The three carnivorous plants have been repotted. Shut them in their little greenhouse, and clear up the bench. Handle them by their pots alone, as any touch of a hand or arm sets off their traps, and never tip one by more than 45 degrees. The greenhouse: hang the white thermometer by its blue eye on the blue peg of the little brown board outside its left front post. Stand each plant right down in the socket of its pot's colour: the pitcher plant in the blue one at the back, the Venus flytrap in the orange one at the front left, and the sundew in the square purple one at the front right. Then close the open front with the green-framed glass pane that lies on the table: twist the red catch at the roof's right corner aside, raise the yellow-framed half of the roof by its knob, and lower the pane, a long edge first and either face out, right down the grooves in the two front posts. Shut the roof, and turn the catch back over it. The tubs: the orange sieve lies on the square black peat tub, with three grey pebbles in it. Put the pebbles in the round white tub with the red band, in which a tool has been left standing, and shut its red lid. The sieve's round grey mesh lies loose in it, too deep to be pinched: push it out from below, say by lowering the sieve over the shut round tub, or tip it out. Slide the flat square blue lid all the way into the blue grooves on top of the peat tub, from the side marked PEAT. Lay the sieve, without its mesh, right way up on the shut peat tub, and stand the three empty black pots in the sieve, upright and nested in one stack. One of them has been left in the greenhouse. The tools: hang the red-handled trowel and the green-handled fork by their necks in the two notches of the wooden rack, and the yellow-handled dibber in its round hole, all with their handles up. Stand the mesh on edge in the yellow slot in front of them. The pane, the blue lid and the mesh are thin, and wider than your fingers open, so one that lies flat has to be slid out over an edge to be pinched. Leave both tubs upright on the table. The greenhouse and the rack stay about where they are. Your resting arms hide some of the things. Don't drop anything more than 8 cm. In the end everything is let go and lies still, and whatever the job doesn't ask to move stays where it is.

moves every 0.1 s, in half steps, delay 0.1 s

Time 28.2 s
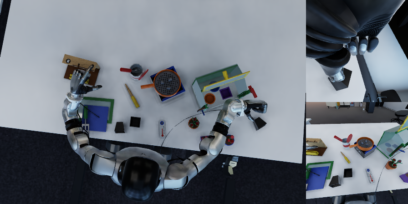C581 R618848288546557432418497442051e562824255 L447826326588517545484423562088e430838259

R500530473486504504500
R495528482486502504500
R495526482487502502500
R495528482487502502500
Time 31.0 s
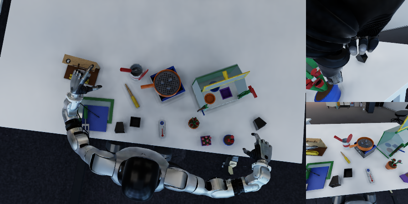C581 R605844258457585529451505413061e568830214 L447826326588517545484423562088e430838259

R446514491512490543500
R458504502506492531500
R469494506505494520500
R484494504502496509500
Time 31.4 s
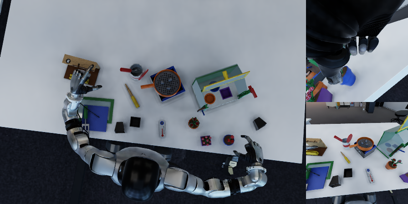C581 R597847257435570531456498410061e566834214 L447826326588517545484423562088e430838259

R492494500
R499494498
R499492496
R499494496
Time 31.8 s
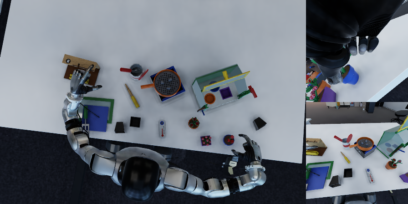C581 R595848258433568530457497410061e566835214 L447826326588517545484423562088e430838259

R499494496
R501494496
R501496498
hold
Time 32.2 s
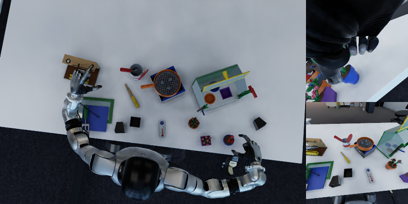C581 R595847257433568530457498410061e565835213 L447826326588517545484423562088e430838259

hold
hold
hold
R492510506
R482522513
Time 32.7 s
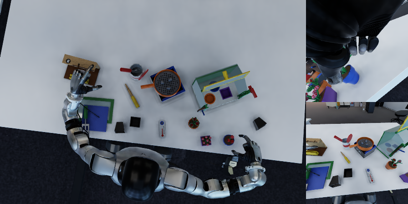C581 R595847257433568530457498410061e565835213 L447826326588517545484423562088e430838259

R475534516
R475538516
R478534512
R482530511
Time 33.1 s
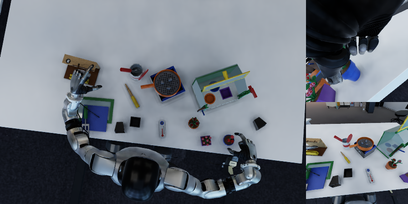C581 R591852260433567531457499410061e562839212 L447826326588517545484423562088e430838259

R488520507
R495512503
R498506499498500501460
R498506499498500501460
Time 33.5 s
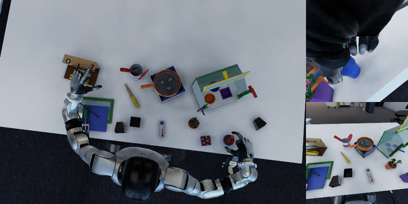C581 R589854261433568531457499410053e561841212 L447826326588517545484423562088e430838259

R498506499498500501460
R498506499498500501460
R498506499498500501460
R498506499
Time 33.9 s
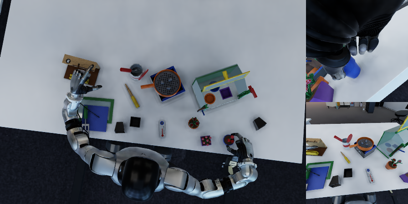C581 R589854261433568531457499410044e561841212 L447826326588517545484423562088e430838259

R498504499
R498504499
R498504499
R498504499
R498504499
R500504500
hold
R498504499
R499504498
R499504498
R499482498 L500502494504496501500
R497458495 L500506485508492500500
R487424480503502505490 L501506484508492500500
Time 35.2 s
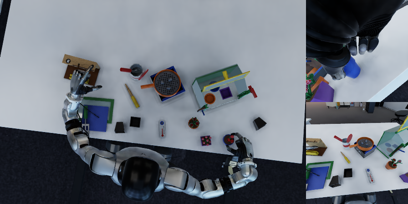C581 R589854261432568529457496410044e561841212 L447827326587517546483423561088e430839258

R482392470512504508490 L502504486508492500500
R476366468512504508490 L502502492504496501500
R475354470508504509490 L501502496
R480362482503506505490e524432461
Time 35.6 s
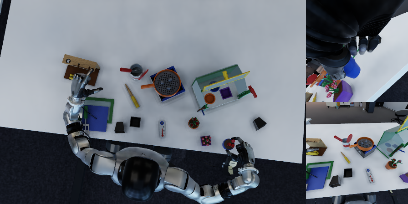C581 R586838255430564531455494411044e561837206 L448828323586515550481421558088e430841255

R488374490499508502490e525422470
R497396512495510496490
R507408525494512492490
R515432540489514488490
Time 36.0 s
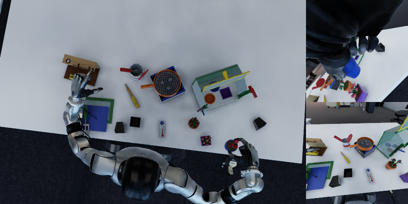C581 R584818255432567530451490413044e565825202 L448827323586515550481421558088e430841255

R523448550486516485490
R531482565487520486490
R535504575488520484490
R532530582494520486490
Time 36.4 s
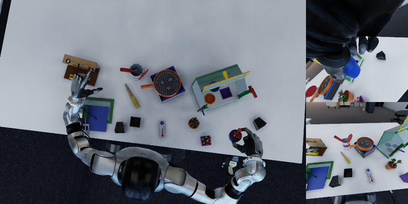C581 R586812265441576528444486418044e570814207 L447828323585515550481421558088e430841255

R528542589498520485490
R519562587506520493490
R508574586511518497490
R499584577520516504490
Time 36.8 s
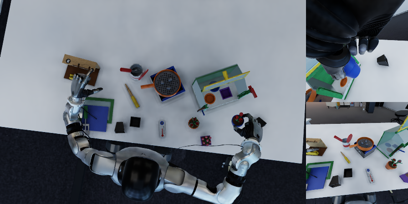C581 R590821280450581532434489425044e572809212 L448828323585515550481421558088e430841255

R492584571525514507490
R486580556528512510490
R485576546528510512490
R485554537520508510490e499560516
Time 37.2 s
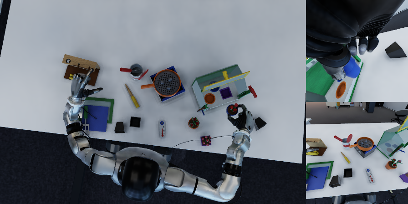C581 R588837291450574546429496430044e573812216 L447828323585515550481421558088e430841255

R485530537515504504490e500550523
R492510541507504496490
R490496549506504493490
R489494551504504495490
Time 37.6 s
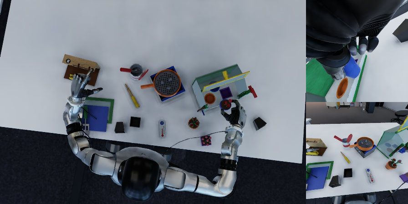C581 R583844298447567552428497430044e572821220 L447828323585515550481421558088e430841255

R492500550501506496490
R491498552501506496490
R490496555504506495490
R490498555501506496490
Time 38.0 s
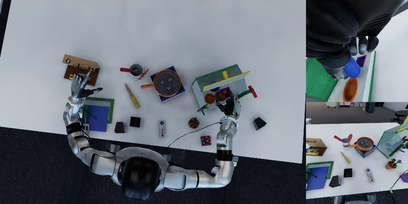C581 R579846307447567552428497430044e572824229 L447828323585515550481421558088e430841255

R492494556504506495490
R499494546504506495490
R500492537504504495490
R508486521504504495490
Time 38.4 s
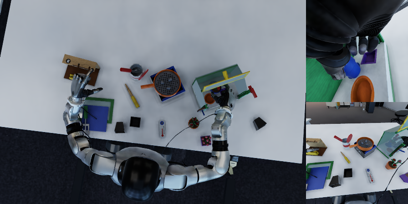C581 R575847316447567552428497431044e570827238 L447828323585515550481421558088e430841255

R509486511
R511486505
R511484505
R511484505
R511484505
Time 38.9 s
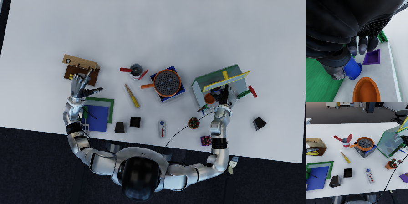C581 R574848318448568552428498431044e569827239 L447828323585515550481421558088e430841255

R509486505
R505486504
R501488504
R499490504
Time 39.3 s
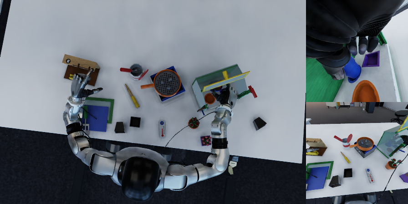C581 R576847318449568553427498432044e569827240 L447828323585515550481421558088e430841255

R499494502
hold
hold
hold
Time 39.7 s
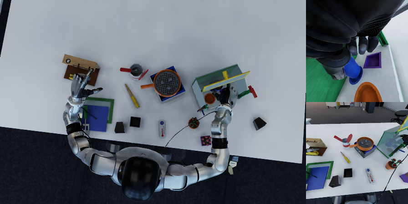C581 R576846318450568554427499432044e569827240 L447828323585515550481421558088e430841255

hold
R496504501
R491510502501498502490
R491514504
R495516503
R501514502
R504518501
